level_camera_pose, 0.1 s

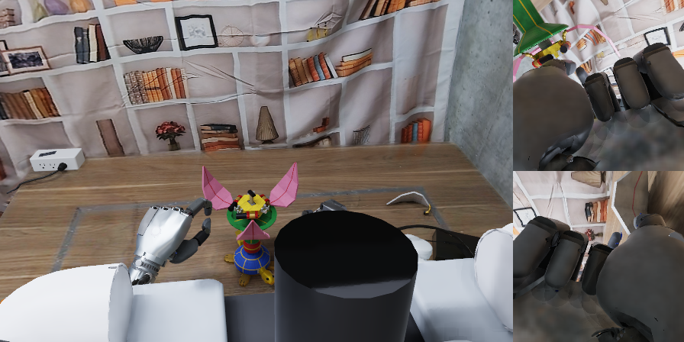R 166 775 848, -6 39 92, 87 47 -14, 25, tips -32 -155 226, -28 -187 227, -7 -148 128, 12 -151 122, 32 -151 116. L -97 594 649, 51 40 76, -13 -84 53, 4, tips -35 160 224, -36 171 225, -12 147 136, 10 150 133, 29 151 125. Camera 813, 0 59 81, 100 0 0
R541694462494539592587547486025t500500500i500500500m500500500r500500500l500500500 L476649412551540576487416553004t500500500i500500500m500500500r500500500l500500500

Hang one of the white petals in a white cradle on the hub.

R542695463494539592587547486000t505490495i504514494
